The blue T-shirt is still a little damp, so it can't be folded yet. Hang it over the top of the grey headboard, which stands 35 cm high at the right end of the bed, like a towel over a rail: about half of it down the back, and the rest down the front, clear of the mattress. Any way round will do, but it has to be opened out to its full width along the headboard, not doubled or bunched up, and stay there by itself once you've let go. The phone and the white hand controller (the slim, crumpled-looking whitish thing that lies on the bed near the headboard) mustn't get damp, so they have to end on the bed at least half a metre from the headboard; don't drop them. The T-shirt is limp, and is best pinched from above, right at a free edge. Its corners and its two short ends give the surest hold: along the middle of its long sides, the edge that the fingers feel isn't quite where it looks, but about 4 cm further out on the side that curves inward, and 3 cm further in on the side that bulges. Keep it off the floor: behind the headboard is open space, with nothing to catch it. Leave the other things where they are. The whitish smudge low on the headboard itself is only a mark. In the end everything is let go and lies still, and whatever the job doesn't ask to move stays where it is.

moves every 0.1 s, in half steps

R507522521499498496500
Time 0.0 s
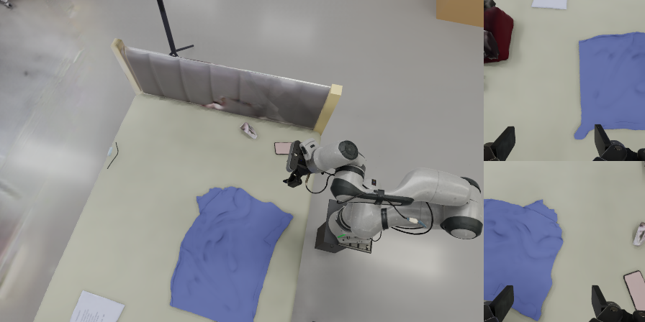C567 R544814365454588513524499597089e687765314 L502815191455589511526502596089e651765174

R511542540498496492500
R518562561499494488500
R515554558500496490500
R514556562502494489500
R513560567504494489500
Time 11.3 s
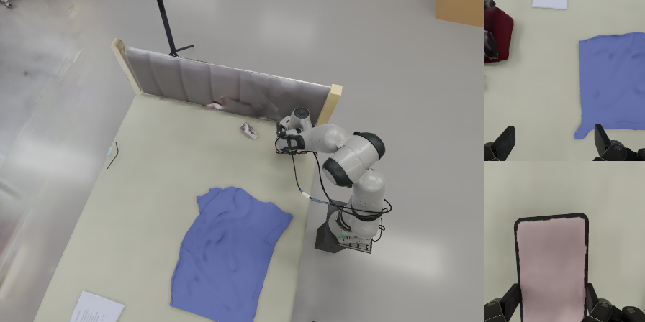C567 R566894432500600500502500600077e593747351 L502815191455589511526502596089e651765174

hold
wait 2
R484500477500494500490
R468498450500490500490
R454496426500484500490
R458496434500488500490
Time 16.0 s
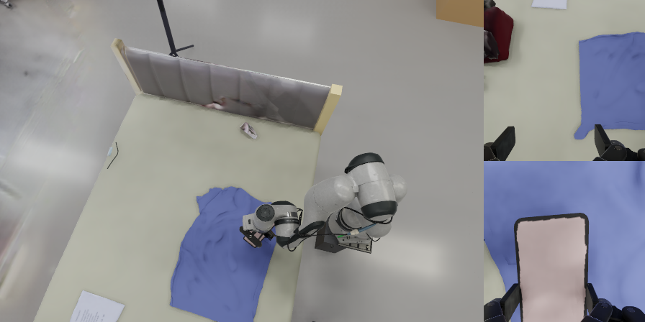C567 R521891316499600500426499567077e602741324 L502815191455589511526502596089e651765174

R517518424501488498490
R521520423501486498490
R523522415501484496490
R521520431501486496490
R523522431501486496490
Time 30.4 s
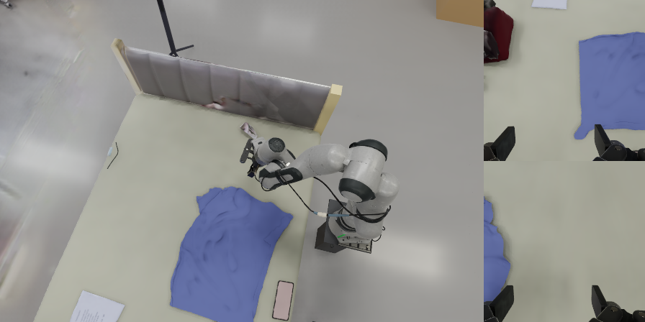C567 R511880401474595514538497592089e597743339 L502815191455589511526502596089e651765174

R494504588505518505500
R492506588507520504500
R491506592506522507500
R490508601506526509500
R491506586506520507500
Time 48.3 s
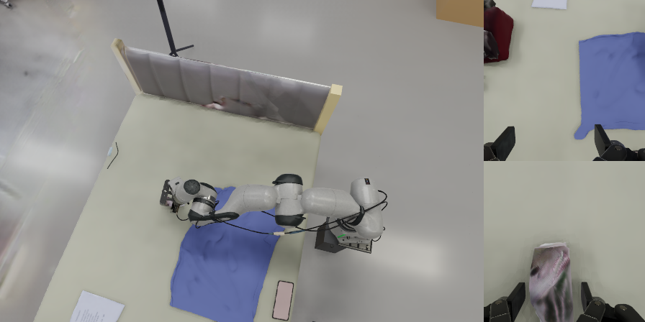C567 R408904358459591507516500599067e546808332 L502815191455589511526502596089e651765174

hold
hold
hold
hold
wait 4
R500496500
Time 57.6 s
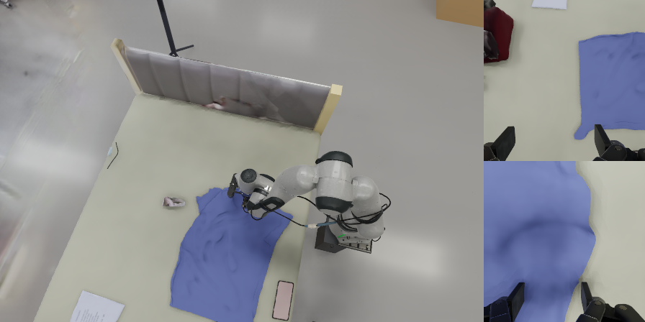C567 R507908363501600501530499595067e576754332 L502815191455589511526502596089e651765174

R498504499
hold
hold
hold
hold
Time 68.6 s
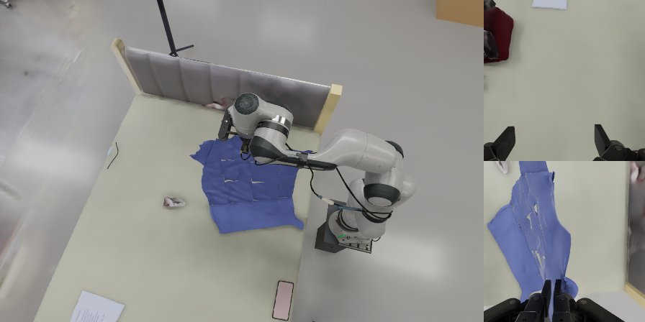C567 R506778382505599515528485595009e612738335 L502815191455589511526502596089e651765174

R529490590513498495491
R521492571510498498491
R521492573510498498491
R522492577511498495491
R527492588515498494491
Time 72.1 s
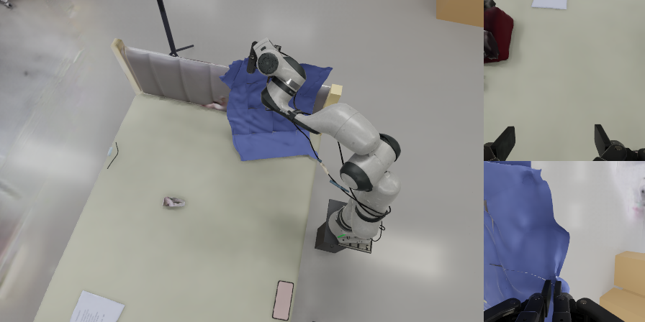C567 R536773478517573566521432570009e604742346 L502815191455589511526502596089e651765174

R521486592516502490491
R524484603518502490491
R520486586514502491491
R521488590514502491491
R520486596516502490491
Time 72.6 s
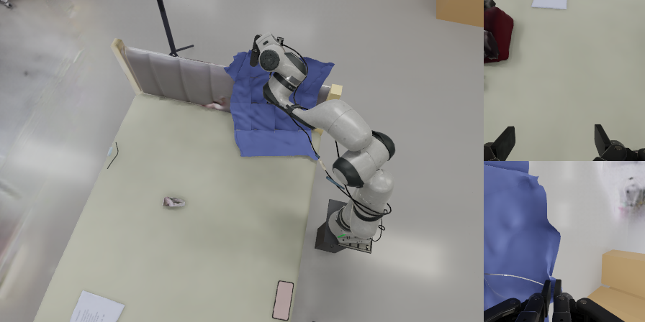C567 R540773492519566572519425564009e600744350 L502815191455589511526502596089e651765174

R523486608519500492491
R521486590516502490491
R521490592518502490491
R522490595520502489491
R525488607524502488491
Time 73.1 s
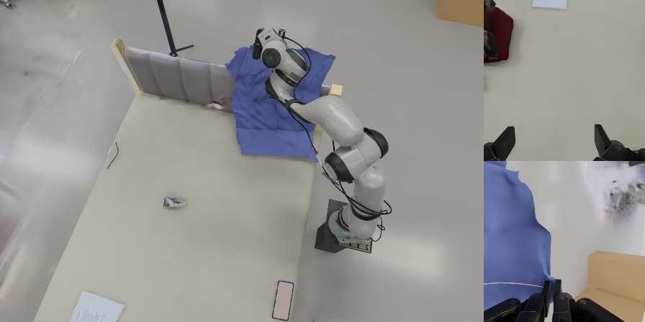C567 R543773505520559578517420557009e596747354 L502815191455589511526502596089e651765174

R522490587518504490491
R526492593524504488491
R527490598530504487491
R531490606536504486491
R537496615537506483491
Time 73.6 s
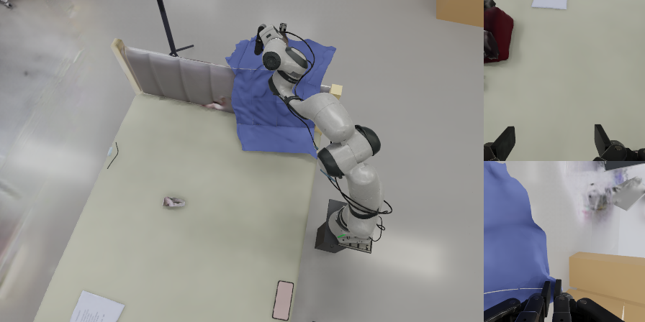C567 R546773520522545587514411543009e591753361 L502815191455589511526502596089e651765174

R538502619539506483491
R533502616539506483490
R531508616535504484490
R529512615531504485490
R525512607526504488490
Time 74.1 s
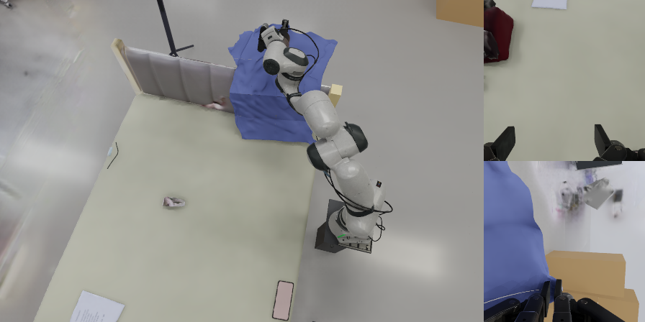C567 R551777536525527593509404526010e585762370 L502815191455589511526502596089e651765174

R525520607520502489490
R521526602516502490490
R520530596515502492490
R514524577509502496490
R509526568508502498490
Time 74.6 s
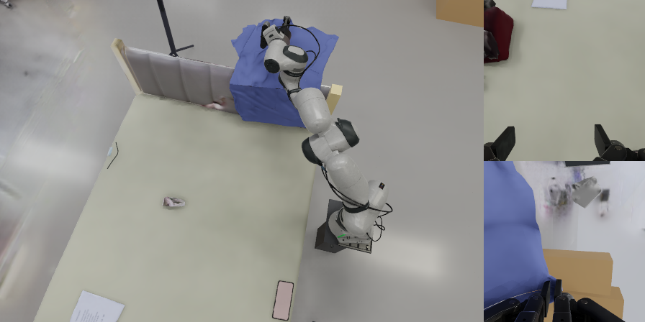C567 R555781549527519594504402519010e583773380 L502815191455589511526502596089e651765174

R506524560506500501490
R506522554
R508524552
R508524545
R508522543
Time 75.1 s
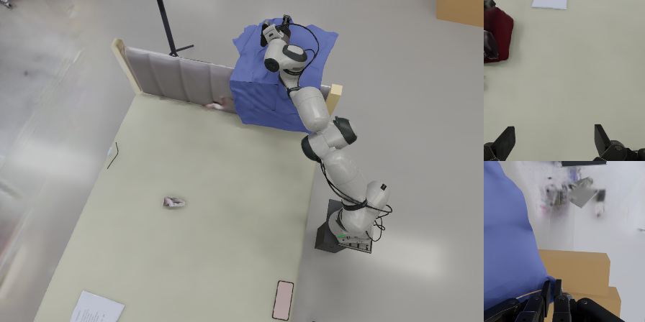C567 R556784555527516595504401516009e584780386 L502815191455589511526502596089e651765174

R509522539
R509524537502500501491
R511524537
R510524533
R511520528
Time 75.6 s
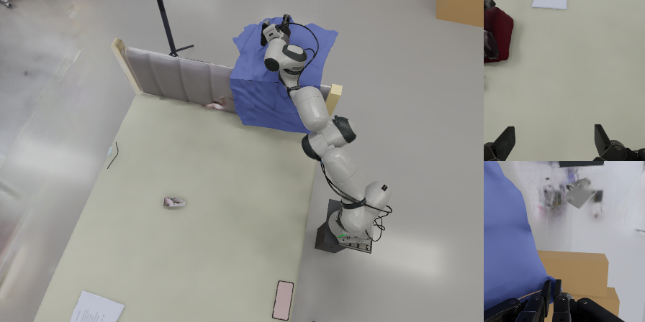C567 R556785558527515595503401515009e585783389 L502815191455589511526502596089e651765174

R509518522
R509516521
R510516518
R510518518
R509516514
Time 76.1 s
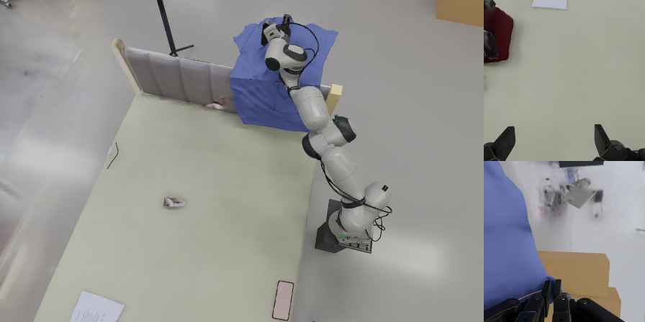C567 R556787559527515595504401514009e586785391 L502815191455589511526502596089e651765174

R504508509
R499500504
R496494499
R497494497
R499496496
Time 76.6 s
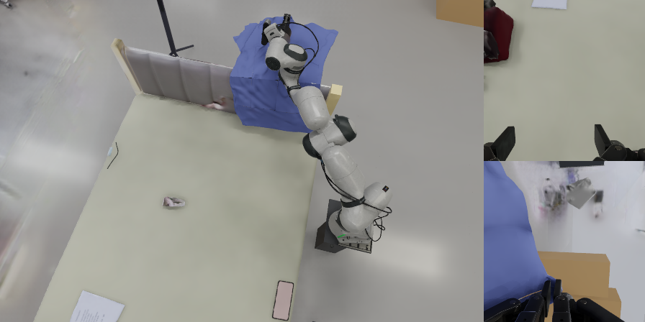C567 R557788561527515595504401515009e587788393 L502815191455589511526502596089e651765174

hold
R501504498
R501504498
R501504498
R501502498
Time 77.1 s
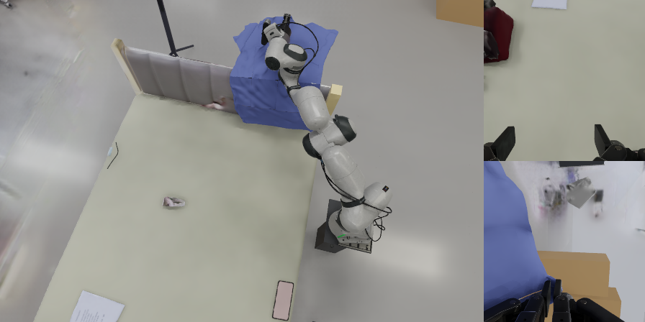C567 R557787561527515595504401515009e587788393 L502815191455589511526502596089e651765174

R501502498
R501502498
R501502498
R501502498
R501502498
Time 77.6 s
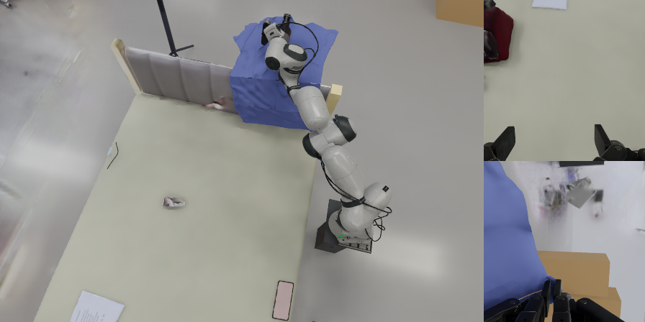C567 R557787561527515595504401515009e587788393 L502815191455589511526502596089e651765174

hold
hold
hold
hold
hold
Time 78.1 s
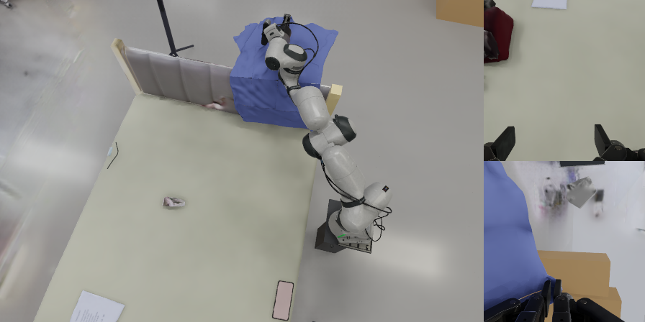C567 R557788561527515595504401515009e587788393 L502815191455589511526502596089e651765174

hold
hold
hold
hold
hold
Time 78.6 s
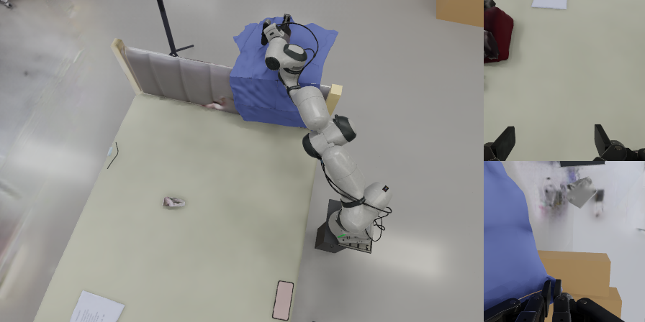C567 R557788561527516595504401515009e587787393 L502815191455589511526502596089e651765174

hold
hold
hold
hold
hold
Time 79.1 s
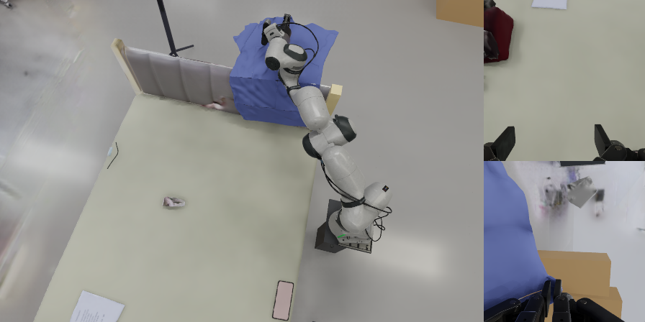C567 R557788561527516595504401515009e587787392 L502815191455589511526502596089e651765174

hold
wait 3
R514500499500504500491
R528502496498506500491
R526502496498506500491
R531500493498508500491
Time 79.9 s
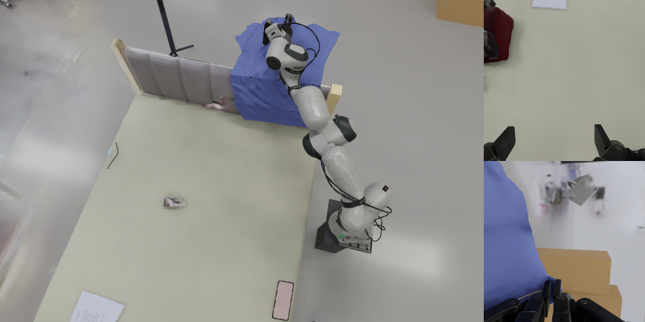C567 R560788561529516594504401516009e587786392 L502815191455589511526502596089e651765174

R531498491498508500491
R531498491499510502491
R523498493500508502491
R523498493500508500491
R525498494500506500491
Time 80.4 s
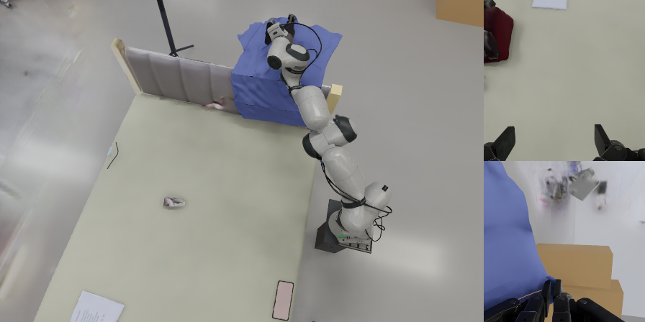C567 R563788560532517593505401516009e587784391 L502815191455589511526502596089e651765174

R527498494500508500491
R529496493500508500491
R527494494500508500491
R521494495
R518494496
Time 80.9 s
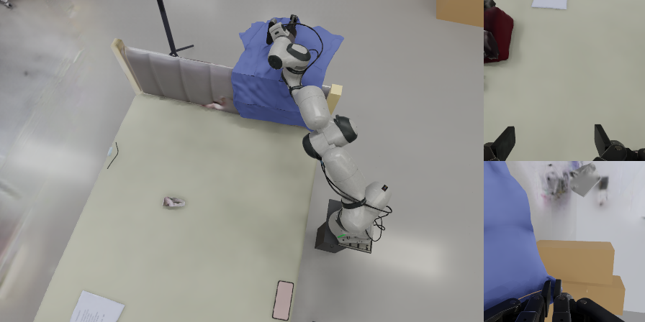C567 R566788559534518592506402517009e586783390 L502815191455589511526502596089e651765174

R514496499
R514496499
R512496499
R512494499
R510494500
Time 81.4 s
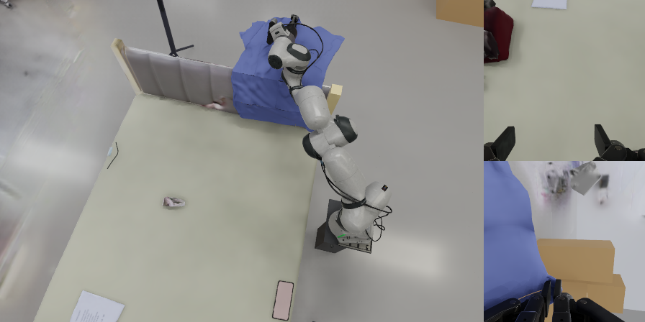C567 R567788559535518592507402517009e586783390 L502815191455589511526502596089e651765174

R508494498
R504496499
hold
hold
hold
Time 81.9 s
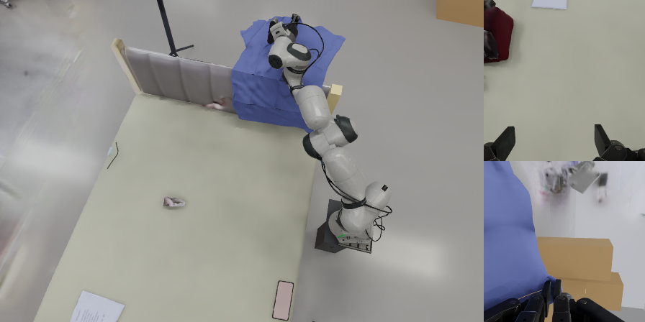C567 R568787559536517592506401516009e586783390 L502815191455589511526502596089e651765174

hold
hold
hold
hold
hold
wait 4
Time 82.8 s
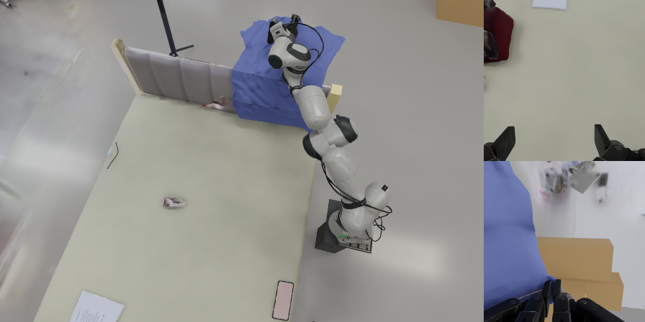C567 R568788559536517592506402516009e586783390 L502815191455589511526502596089e651765174

hold
hold
hold
hold
hold
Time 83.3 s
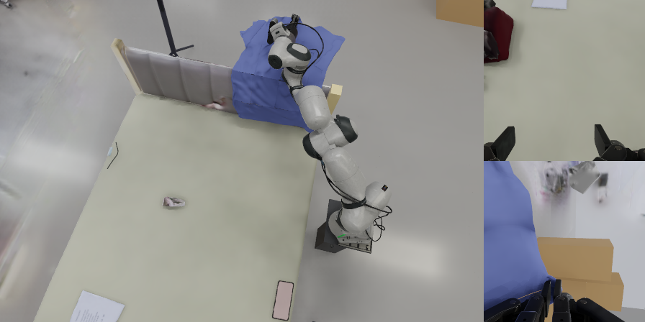C567 R567788559536517592506402516009e586783390 L502815191455589511526502596089e651765174

R500500500500500500536
R500500500500500500536
R500500500500500500534
R500500500500500500525
R500500500500498500516
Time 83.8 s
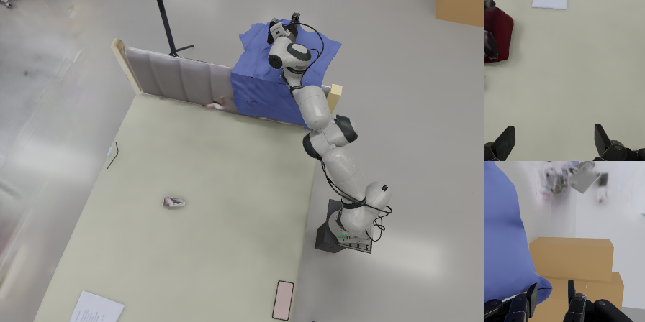C567 R568788559536517592506402516041e586783389 L502815191455589511526502596089e651765174

R500500500500498500507
hold
hold
hold
R496502501
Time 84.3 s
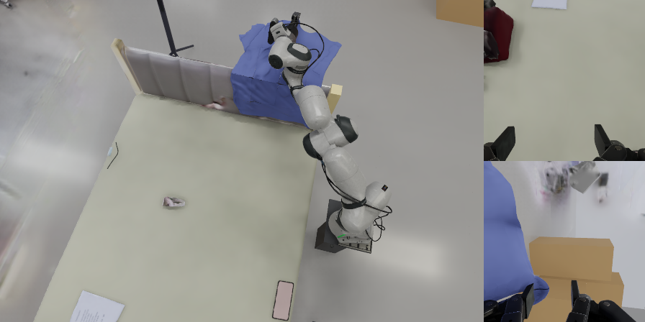C567 R568788559536518592506402516045e586782389 L502815191455589511526502596089e651765174

hold
hold
hold
R493470471487496505500
R486440440471490509500
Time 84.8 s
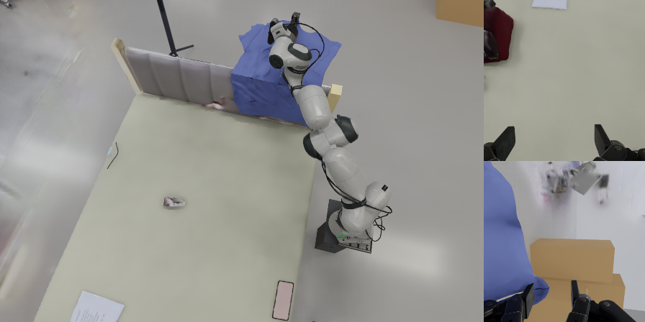C567 R567787558534519592507402518045e587780388 L502815191455589511526502596089e651765174

R481418410458484512500
R482408387448482514500
R485416372446484515500
R485432366448484514500
R490456375455488510511
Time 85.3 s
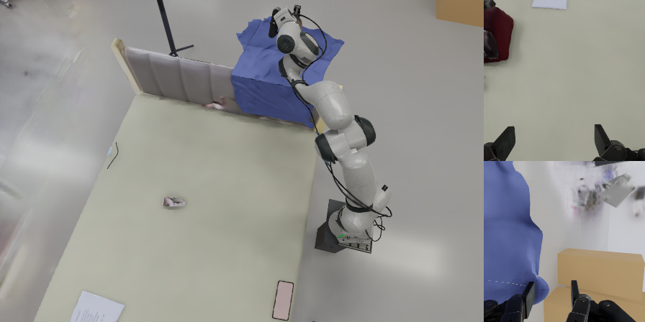C567 R562769542524541588512409539045e593762377 L502815191455589511526502596089e651765174

R496474386464490506511
R498486396470494503508
R505500425478496501500
R508500426478498503508
R509496422480500503508
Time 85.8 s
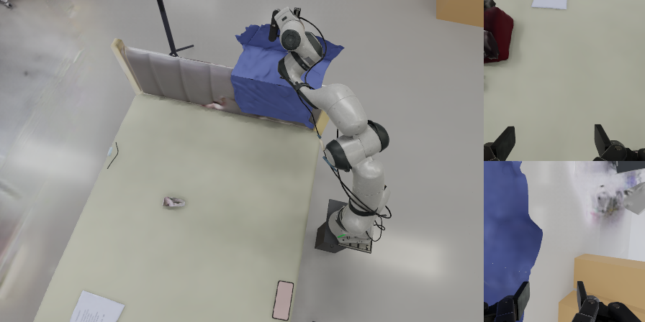C567 R558761522518554582513416553061e600750364 L502815191455589511526502596089e651765174

R508490412478500503506
R510492428482500502500
R509488424482498502508
R511488422482500500508
R511484413482500500507
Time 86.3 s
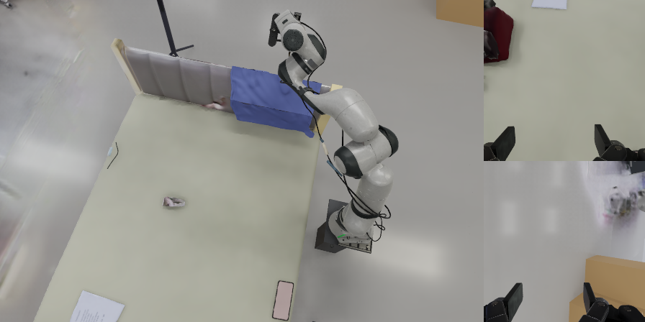C567 R556758510516561578514421559072e604746357 L502815191455589511526502596089e651765174

R511488432485500499500
R512484429485500499508
R513484425484500500508
R513482421484500500506
R512484436485500499500
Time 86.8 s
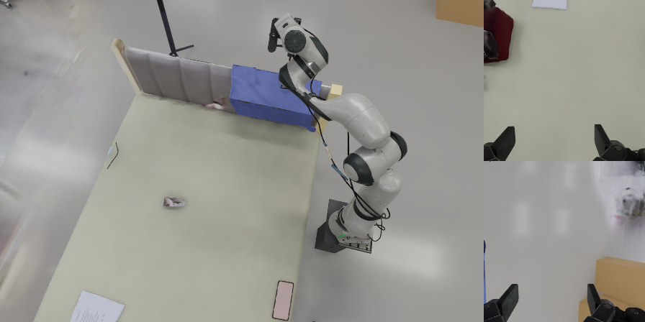C567 R553754493514568572514426566080e609742350 L502815191455589511526502596089e651765174

R513486442487500499508
R514490454487500499508
R515492460489502498506
R515492466489502498500
R514494472492502500500
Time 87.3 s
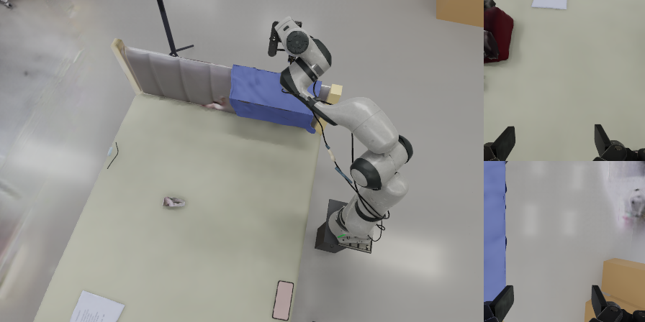C567 R552751484512571569514430570089e613740346 L502815191455589511526502596089e651765174

R513496478492502500500
R515496484492502500500
R515498486494502499500
R513498487494502499500
R513498485492502500500
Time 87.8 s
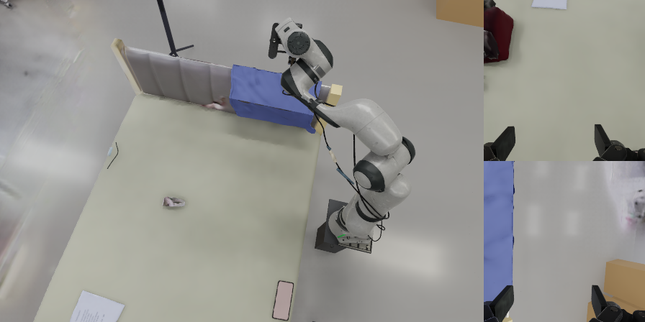C567 R552750480512572568513431571089e615739344 L502815191455589511526502596089e651765174

R514498491494502499500
R514498497494502499500
R515500501496504499500
R515502505496504499500
R515504505496504499500
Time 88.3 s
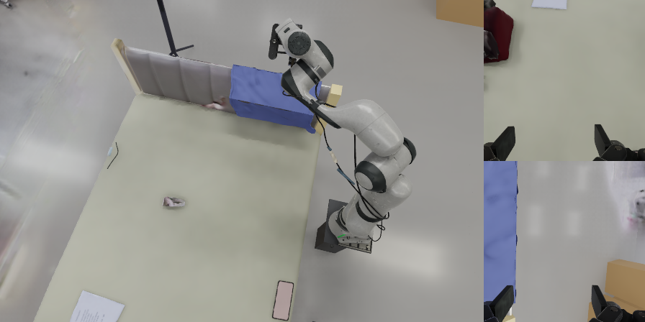C567 R552750478512573568513431572089e615739344 L502815191455589511526502596089e651765174

R516502507496504499500
R512500507
R508498508
R504496507
R499496506
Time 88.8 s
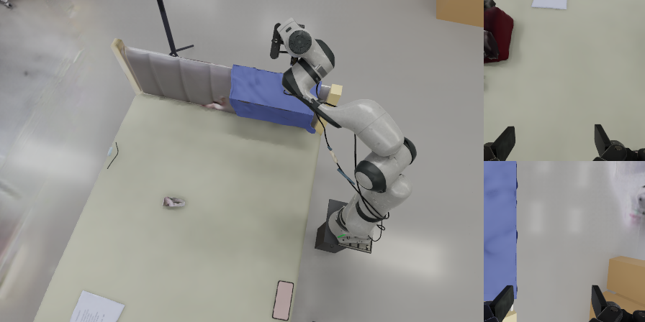C567 R555750478513574566514432572089e615739344 L502815191455589511526502596089e651765174

R495496505
R493498504
R493500506
R495502505
R497502505
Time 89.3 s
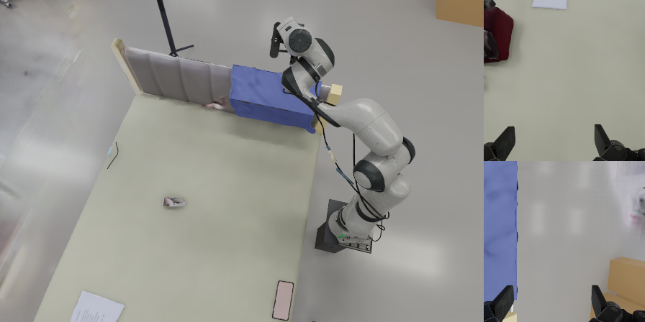C567 R554750479513574566514433573089e614739344 L502815191455589511526502596089e651765174

hold
hold
hold
hold
hold
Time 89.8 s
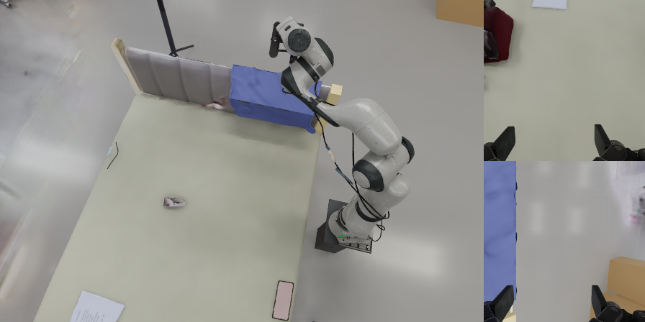C567 R554750479513574566514433573089e614739345 L502815191455589511526502596089e651765174

hold
hold
hold
hold
hold
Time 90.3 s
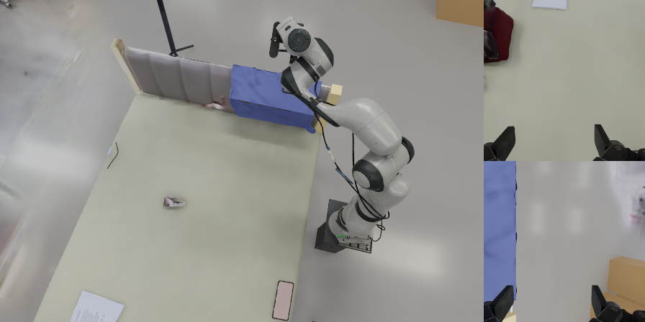C567 R554750479513574566514433573089e614739345 L502815191455589511526502596089e651765174

hold
hold
hold
hold
hold
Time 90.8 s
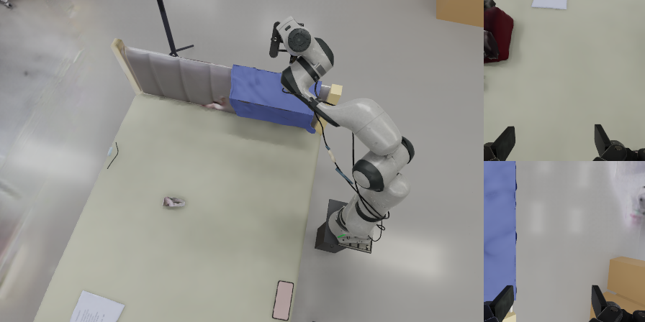C567 R554750479513574566514433573089e614739345 L502815191455589511526502596089e651765174

done
